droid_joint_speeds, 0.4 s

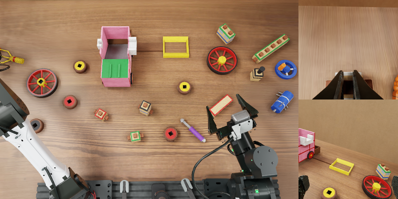R joints 6 1 1 1 -13 -9, 235 -189 213, 95 32 1, 31 -93 17, 92. L joints 34 144 115 -29 -35 -42, 430 665 48, 3 71 -70, 100 -5 0, 12. Camera 20 23 905, 32 0 -95, -2 -100 -1

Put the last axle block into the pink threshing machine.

[0.09, 0.44, 0.29, -0.20, 0.08, 0.04, 0.17, -0.01, -0.06, 0.09, -0.16, 0.00, -0.01, 1.00]
